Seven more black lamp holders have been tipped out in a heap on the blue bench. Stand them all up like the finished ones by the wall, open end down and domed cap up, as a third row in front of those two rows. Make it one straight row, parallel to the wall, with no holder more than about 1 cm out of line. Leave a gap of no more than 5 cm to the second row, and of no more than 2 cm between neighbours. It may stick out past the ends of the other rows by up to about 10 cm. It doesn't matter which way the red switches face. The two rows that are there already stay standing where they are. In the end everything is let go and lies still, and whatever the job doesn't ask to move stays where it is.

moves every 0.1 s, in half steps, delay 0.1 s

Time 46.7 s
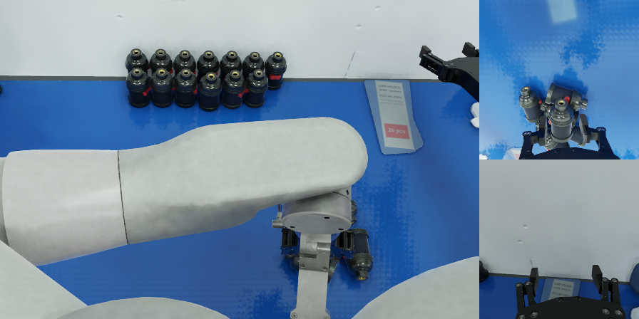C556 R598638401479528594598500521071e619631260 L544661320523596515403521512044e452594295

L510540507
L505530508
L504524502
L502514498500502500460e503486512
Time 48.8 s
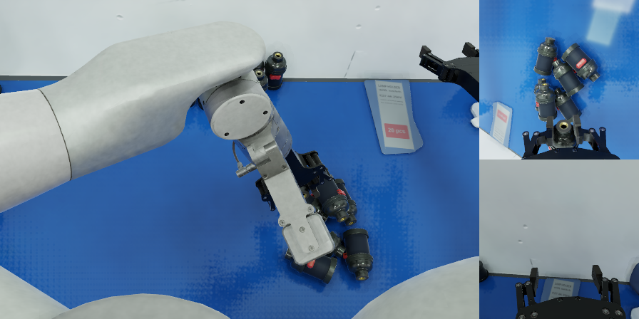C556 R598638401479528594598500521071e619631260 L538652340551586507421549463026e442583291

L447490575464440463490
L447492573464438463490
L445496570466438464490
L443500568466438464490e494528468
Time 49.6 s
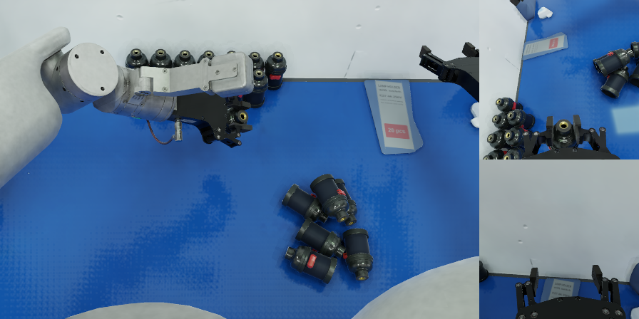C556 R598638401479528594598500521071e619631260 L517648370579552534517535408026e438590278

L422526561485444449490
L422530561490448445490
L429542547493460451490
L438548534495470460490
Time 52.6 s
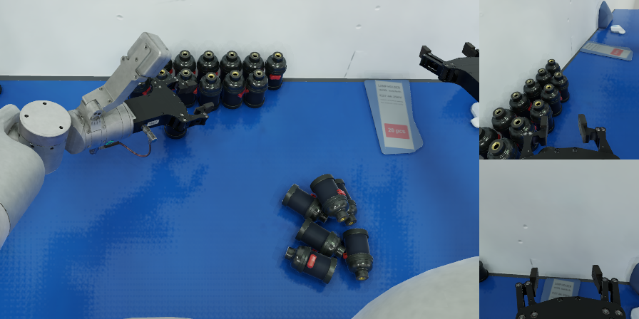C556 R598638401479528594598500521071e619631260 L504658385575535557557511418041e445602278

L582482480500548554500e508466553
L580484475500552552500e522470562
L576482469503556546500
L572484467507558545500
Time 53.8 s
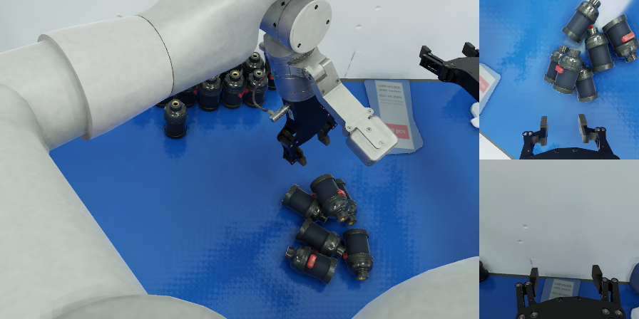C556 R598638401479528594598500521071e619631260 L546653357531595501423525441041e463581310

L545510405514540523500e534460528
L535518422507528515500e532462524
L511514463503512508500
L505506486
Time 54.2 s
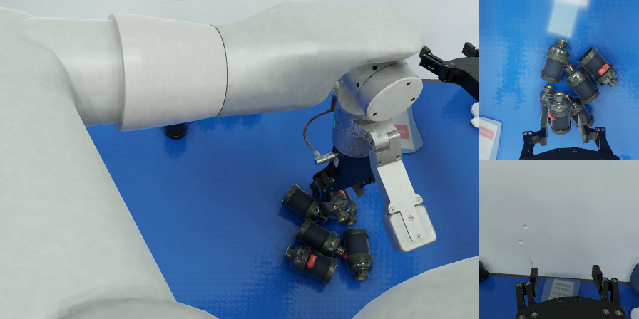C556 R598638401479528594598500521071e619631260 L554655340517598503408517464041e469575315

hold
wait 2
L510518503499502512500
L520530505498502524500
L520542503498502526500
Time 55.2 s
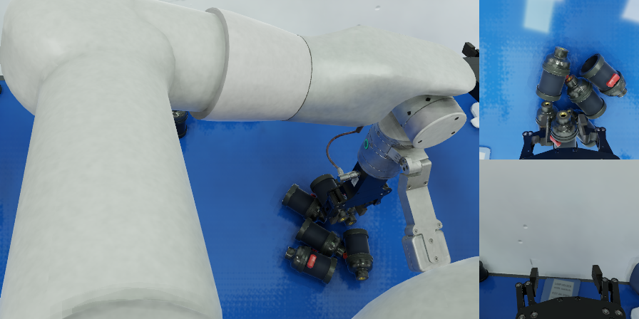C556 R598638401479528594598500521071e619631260 L558667340499600502406500466041e487573320

L500524496
L500516496498500500460e510494503
L500508496498500500460e508490503
L500500504502502500472
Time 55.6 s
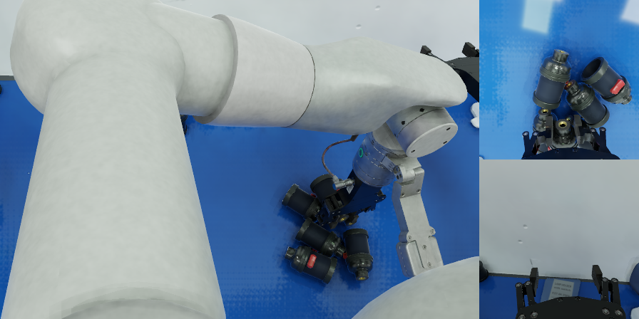C556 R598638401479528594598500521071e619631260 L558671340499600502406499466026e488573320

L500500500500500500476
L500500500500500500476
L500500500500500500476
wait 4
L483476491500498498490
L467454480502496496490
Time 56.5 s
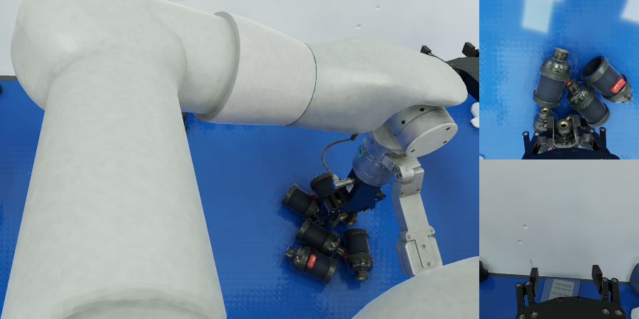C556 R598638401479528594598500521071e619631260 L556669339499600502406500466025e484571320

L446452496503484486490
L433462511504476476490e384468468
L422472527502468470490e373480451
L422480531500464468490
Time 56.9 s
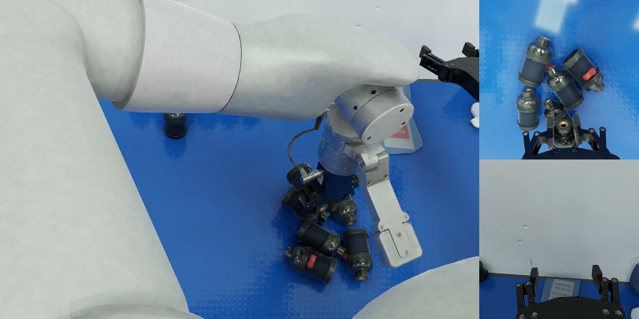C556 R598638401479528594598500521071e619631260 L546662340511599505412512454025e469567315

L421486539497456462490
L421492539493452455490
L419494543489444453490
L419496543487440455490
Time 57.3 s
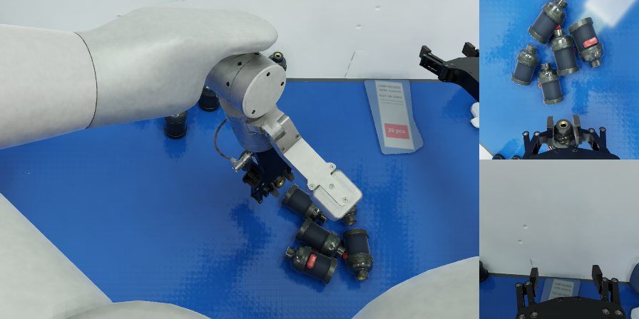C556 R598638401479528594598500521071e619631260 L531659348538592510438533429025e446569300

L423496545487440455490
L427498543487440455490e457532423
L429502543487438457490e467532430
L431504541487438457490
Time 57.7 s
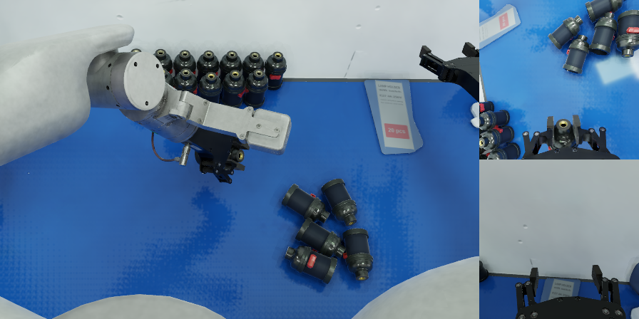C556 R598638401479528594598500521071e619631260 L516657358560576524487538409025e435574284

L431502541491440455490
L429502541495442454490
L429506541497444452490
L427508543499444452490
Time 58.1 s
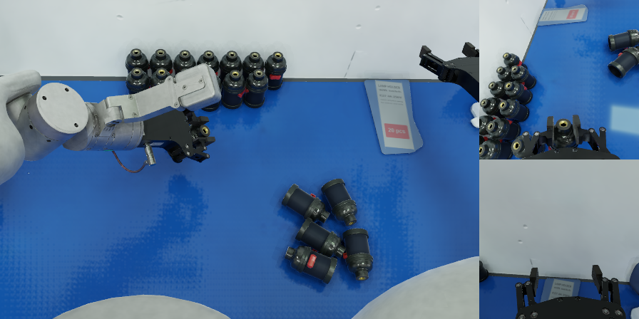C556 R598638401479528594598500521071e619631260 L501655369568551552545527415025e431579273

L425512547501450450490
L427514547505456450490
L437522546507466456490e530570502
L447530542508474464490e539576509
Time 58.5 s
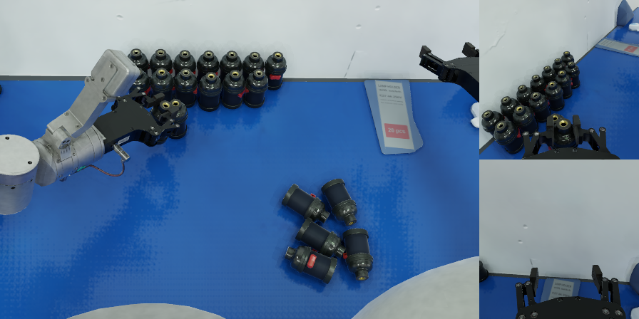C556 R598638401479528594598500521071e619631260 L488655378563528573574509433025e433586272

L462536533506484476490
L478540523503492488490
L489534519500496494490
L495534512
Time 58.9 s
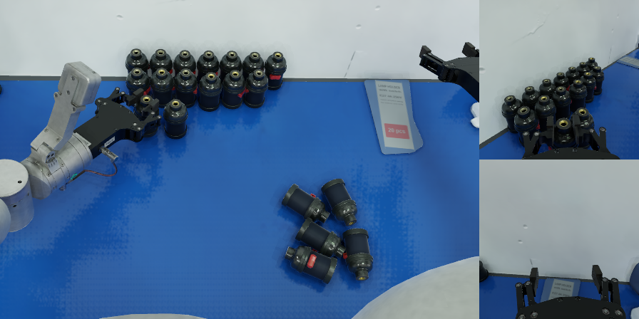C556 R598638401479528594598500521071e619631260 L481662385558515580581500441025e441598275

L496518506
L498508502
hold
hold
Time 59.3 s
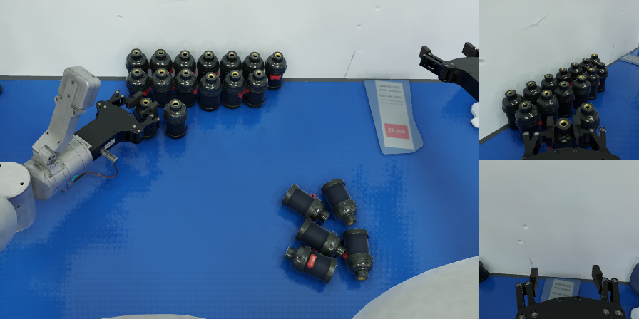C556 R598638401479528594598500521071e619631260 L481664386558515580581500441025e444601277

L500504498
L500504498
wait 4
R480510469495492484472 L500502498500500500516
R460518437490486467472 L500502498500500500516
R451524418487478457482 L483478481496504504513
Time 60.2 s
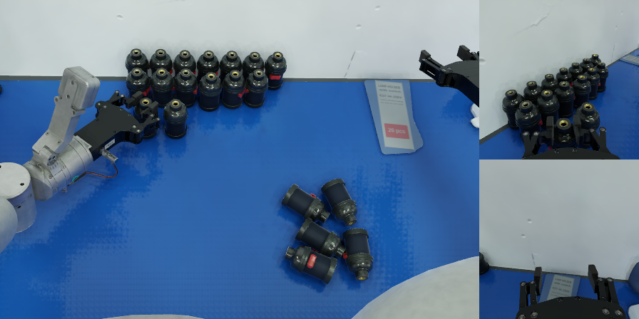C556 R594639396479534592596490526046e624630258 L481665386558515580581499441037e442599275

R454524417485472451500 L468446466494510506500
R458522415484464445500 L444432462483522513500
R458520413484458441500 L442436462473536520500
R463518419488452441500 L430430469474530530500
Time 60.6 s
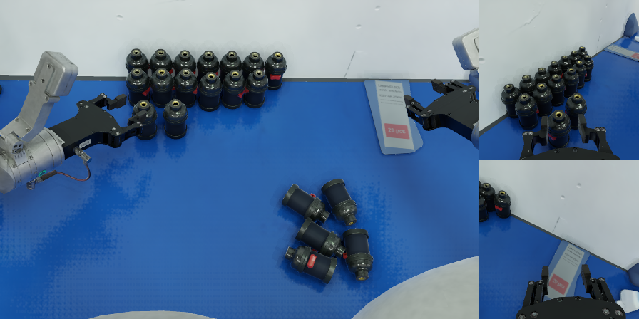C556 R585644380475551582581464547043e636625256 L474658377567529569572496431039e435590271

R467514426488448441500 L424434471475522538500
R477512432492448443500 L446434462479512537500
R478506440496444448500 L467432462484502531500
R484508443495444450500 L488456475493500516500
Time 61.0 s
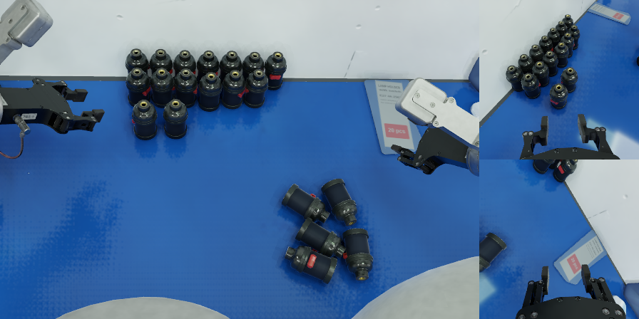C556 R578649363471570566538445575043e655612267 L462648369563558551564498423039e428575266

R487504449499444452500 L498476498
R485504451501440456500 L502492504
R483506451501438456500 L500492504
R485508451503436458500 L500492504
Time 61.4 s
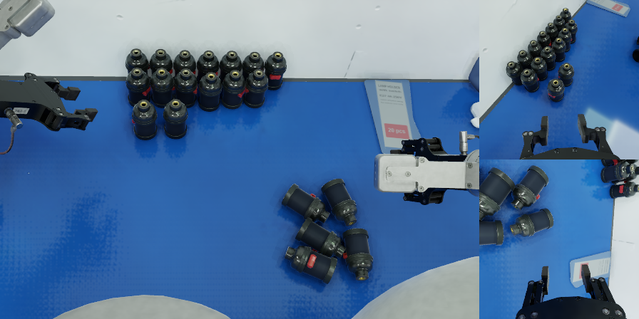C556 R574652350471582550483444581043e664599280 L461644367561562550564499423039e426571262

R481508449503436460500 L500494504
R486512447505436462500 L500496502
R480512444504432466500
R482516439504432466500
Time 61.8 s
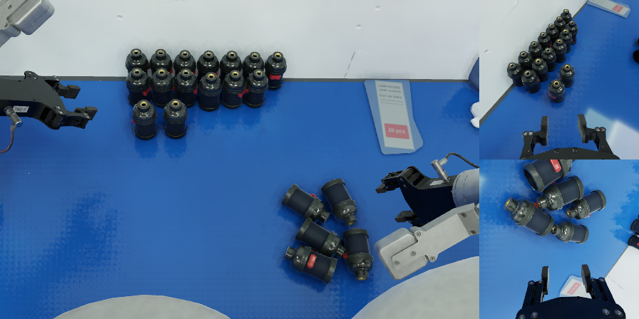C556 R571656338475589538432456559043e664593288 L461644367561562550564500423039e426571262

R482518437504432468500
R482522437502438472500
R486524439502442474500e479490541
R488532445501452480500e481490537
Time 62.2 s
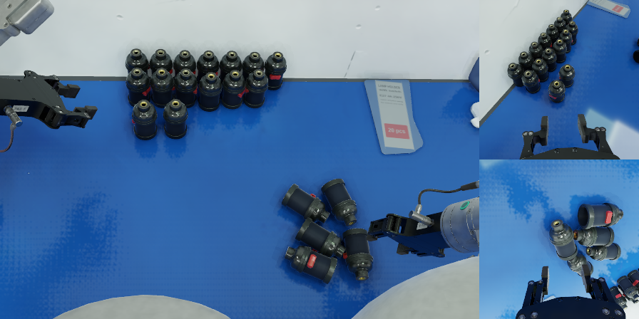C556 R568661324480594529405474518043e661593294 L461644367561562550564500423039e426571262

R491536459503462484500
R494524478501482492500
R497508492
hold
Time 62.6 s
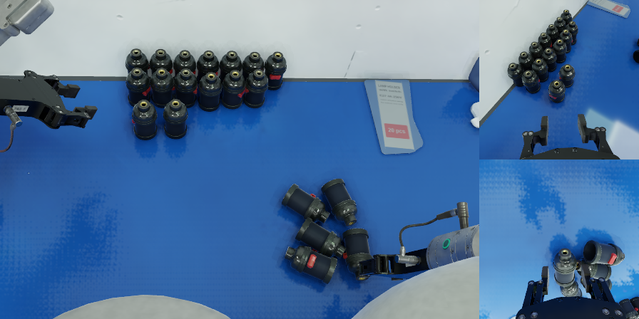C556 R566666317483595526402483497043e657593298 L461644367561562550564500423039e426571262

hold
R494524506500504500494
R487548511500506500494
R485552507
R489546507
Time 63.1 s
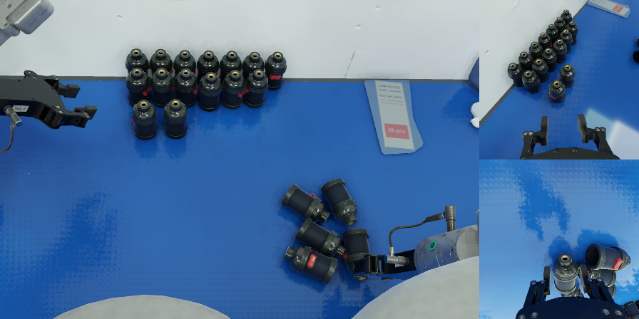C556 R565672319483595527401483500038e655595299 L461644367561562550564500423039e426571262

R493536508e487500515
R496528504e489494517
R498510506502500500462
R498502504500500500462
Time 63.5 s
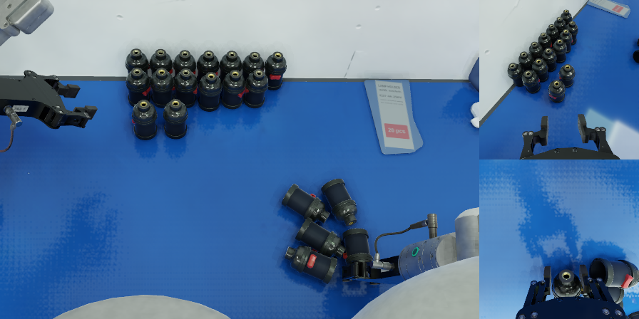C556 R564679320483595526401483500032e653596301 L461644367561562550564500423039e426571262

R498500502500500500475
R498500500500500500475
R500500500500500500475
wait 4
R495468510500506506490
R491436519499510512490
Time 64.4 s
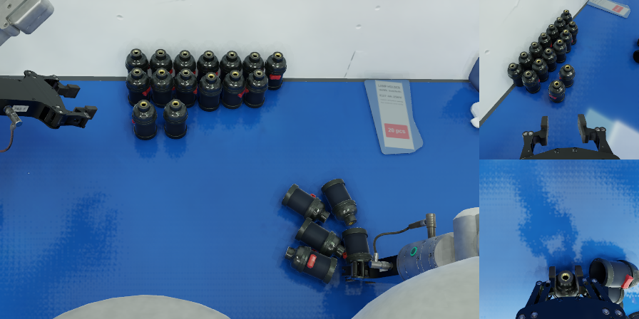C556 R563678320483595526402482501025e653596301 L461644367561562550564500423039e426571262

R470422560498524532490
R451426593495536548490
R444446608488544553490
R439464604480546557490
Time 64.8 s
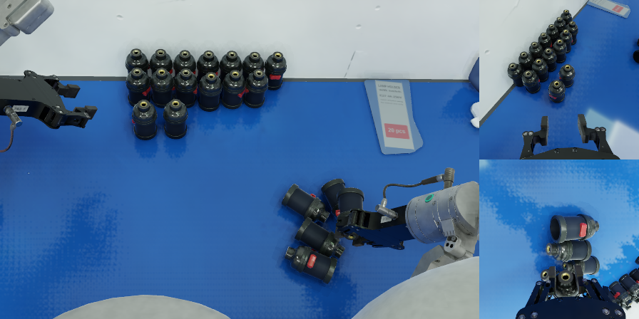C556 R555664333463589527412457521026e657593299 L461644367561562550564500423039e426571262

R439478594474546556490
R440482586470544556490
R439488576464544556490
R439492572462544554490
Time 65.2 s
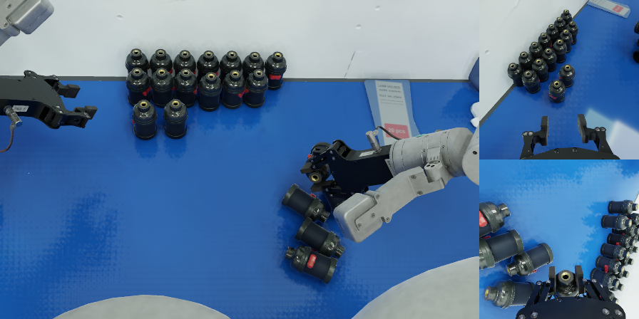C556 R541658352437573527449435556026e654598298 L461644367561562550564500423039e426571262

R435494568460542551490
R433496566456542551490
R429496565456540551490
R427498563456540551490
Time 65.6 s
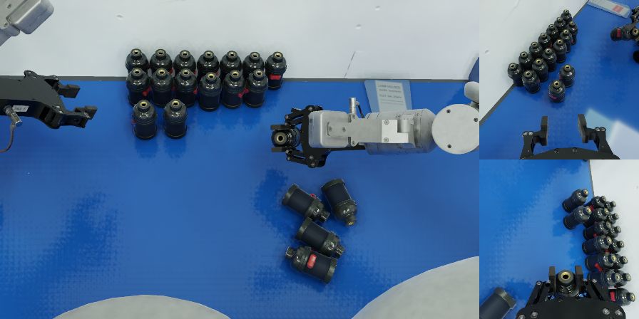C556 R528656367422554530495446584026e643609297 L461644367561562550564500423039e426571262

R421500563454538553490
R416504562454534553490
R418512554461528545490
R423518545467522538490
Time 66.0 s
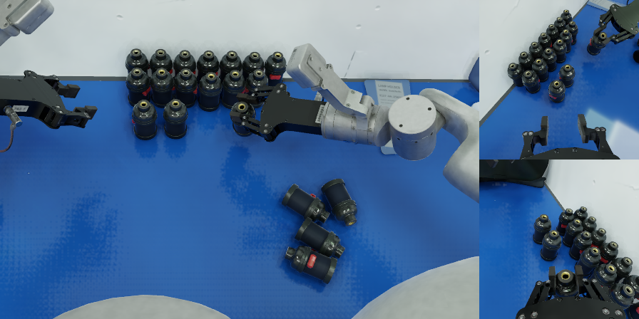C556 R512657382414532539536484592026e622619297 L461644367561562550564500423039e426571262

R442528530478516527490
R458530521487510517490
R477530512491504507490
R483526509
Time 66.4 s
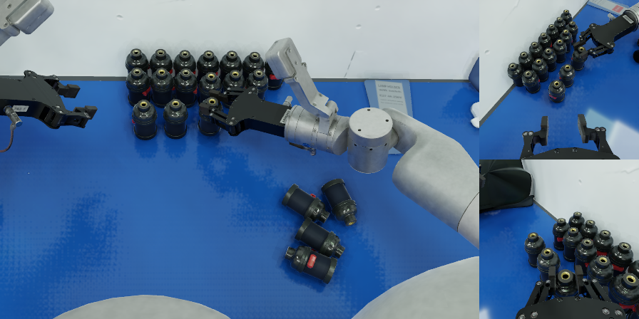C556 R504663386413526543544500590026e608620298 L461644367561562550564500423039e426571262

R492512505
R496504502
hold
hold
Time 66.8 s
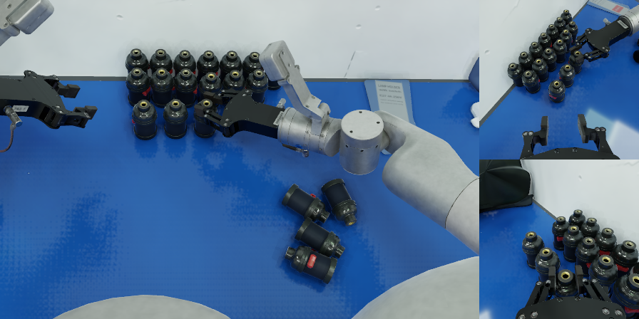C556 R502665387413525543544501590026e605619299 L461644367561562550564500423039e426571262

R500502500500500500516
R500502500500500500516
R500502498500500500513
hold
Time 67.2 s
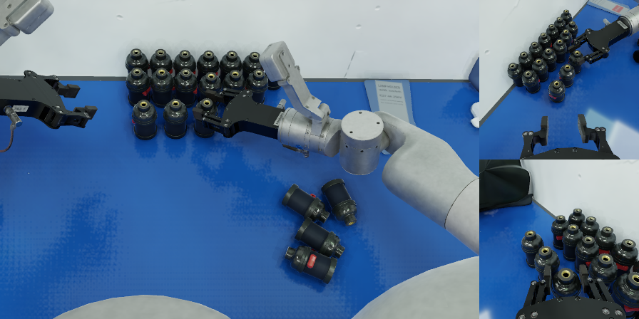C556 R502665388413525543544501590039e605619299 L461644367561562550564500423039e426571262

hold
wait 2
R521482491504496494500
R539466481509492487500
R564466472522480469500
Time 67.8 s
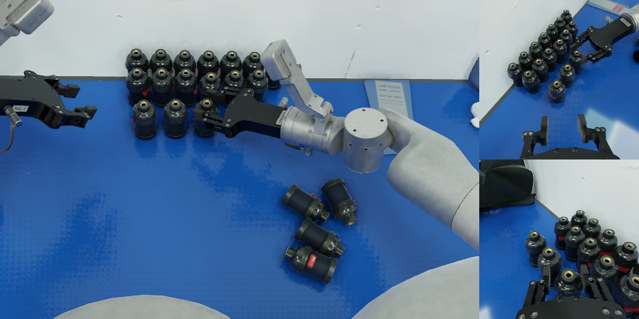C556 R504662386413527541542498591040e609619299 L461644367561562550564500423039e426571262

R575474463531466458500
R581480465537458452500
R578486467541454451500
R572490467543452455500
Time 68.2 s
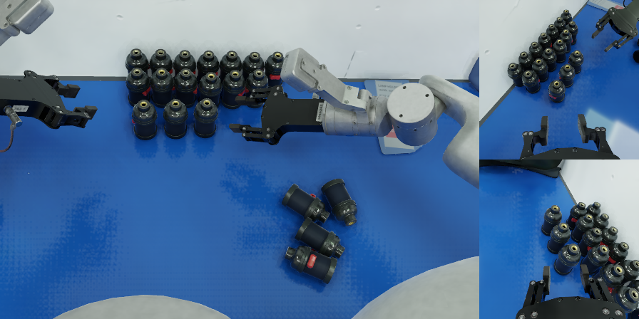C556 R518659377415546526512468594040e627614301 L461644367561562550564500423039e426571262

R570492469543450457500
R566496468543448459500
R564494470543448461500
R562496468543446461500
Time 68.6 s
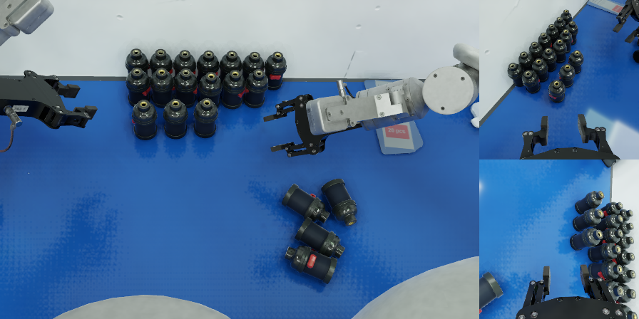C556 R531659368425565513464444575040e639604306 L461644367561562550564500423039e426571262

R560496466541446461500
R561498464541446461500
R561500460541444461500
R565502454537442460500
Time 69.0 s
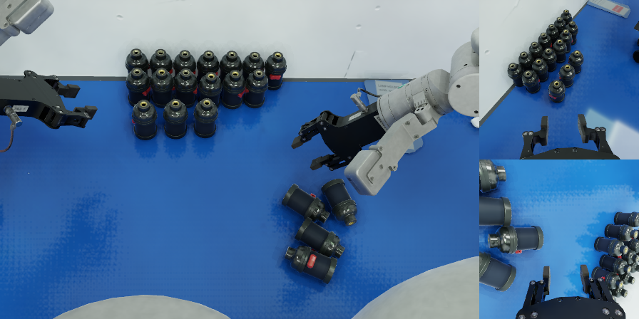C556 R545660359446584508420446527040e647593308 L461644367561562550564500423039e426571262

R568502451533442460500
R570506449529446460500
R568508445525450462500
R556520446518460469500
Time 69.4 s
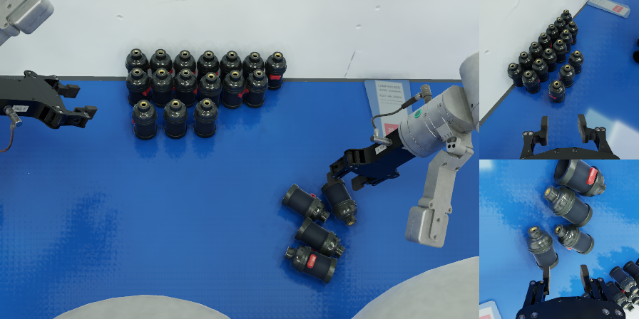C556 R558662349466594509406468486040e651588308 L461644367561562550564500423039e426571262

R544530449512468477500
R524522470505482488500
R509506489
R502500500
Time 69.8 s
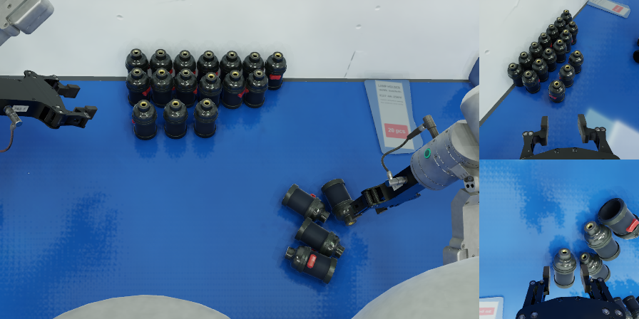C556 R565666341477597511408483466040e654586307 L461644367561562550564500423039e426571262

hold
hold
R492524501500504500500
R486548503500506498500
R484556497
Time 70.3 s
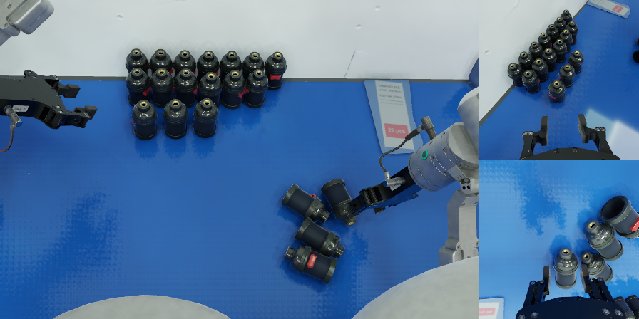C556 R565669342478597513407483468040e653587307 L461644367561562550564500423039e426571262

R486550499
R490536501
R492528499
R496514500498500500460
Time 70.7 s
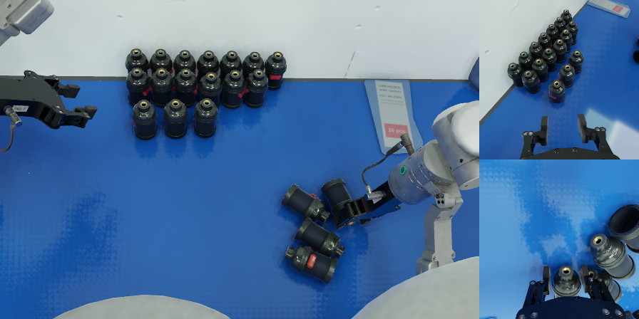C556 R562678343479597512407483468040e649591308 L461644367561562550564500423039e426571262

R498506498498500500460
R498500500500500502473
R500500500500500502474
R502500500500500500474
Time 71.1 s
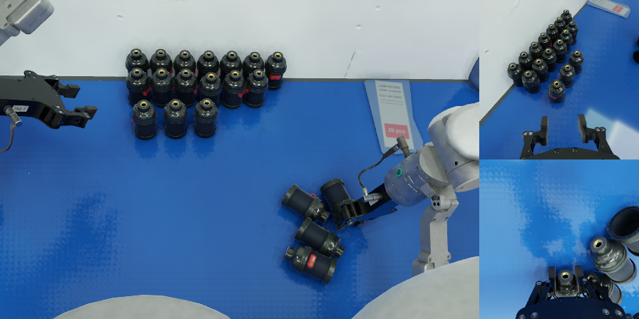C556 R562679342478597512407483468026e648592308 L461644367561562550564500423039e426571262

R502500500500500498474
hold
hold
hold
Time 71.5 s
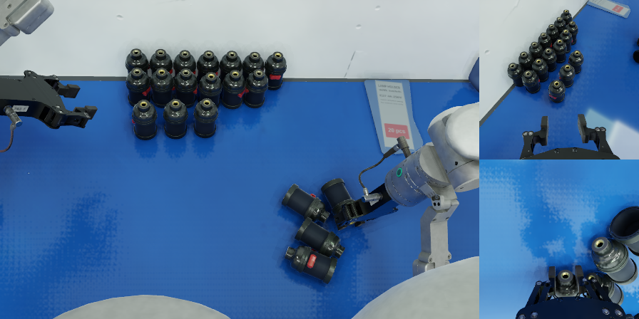C556 R562679342479597512407483468026e649592308 L461644367561562550564500423039e426571262

hold
R498468506497508508490
R497434512497516514490
R487422545494536528490
R473428566489550539490
R465452576483556545490
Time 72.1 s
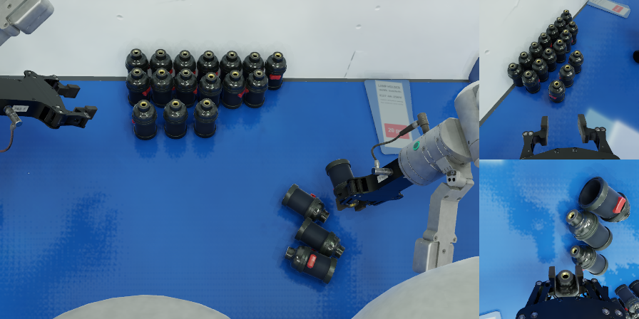C556 R559667347465593511407467487026e652590306 L461644367561562550564500423039e426571262

R455472571475558548490
R454486563469558546490
R452490557467554546490
R450492551463552548490
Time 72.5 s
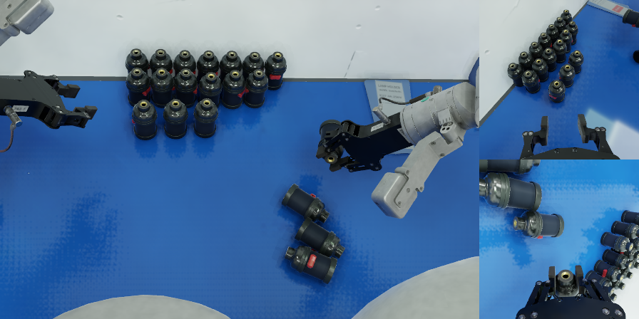C556 R549660361440579515428439533026e652593304 L461644367561562550564500423039e426571262

R453496547461554547490
R451498543459552545490e465556482
R449500537457548547490
R445500536455546549490
